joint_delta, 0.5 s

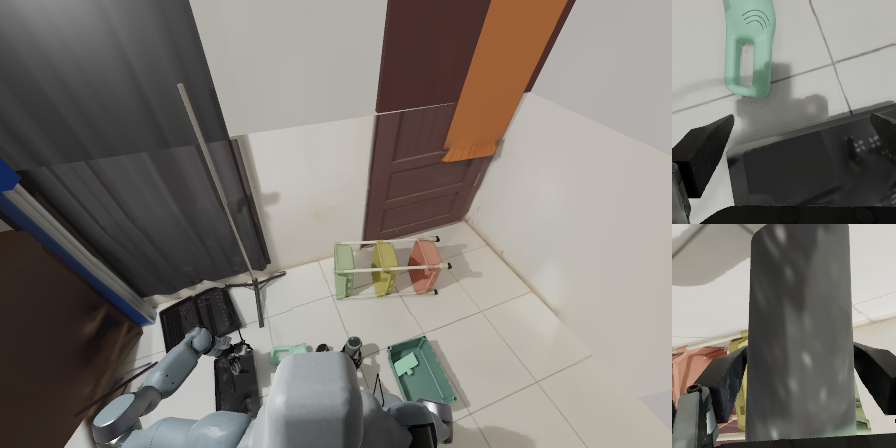R joints -51 60 -45 86 -126 -26 -65, 427 -147 116, 85 -18 -49, 28 95 12, 73. L joints 31 -18 32 -82 -18 -8 59, 366 334 202, 0 -51 -86, -100 0 0, 97. Camera -81 -24 1550, 70 -5 -72, -6 -100 1

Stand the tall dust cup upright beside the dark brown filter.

R495594497369382503500459 L500500500500500500500501
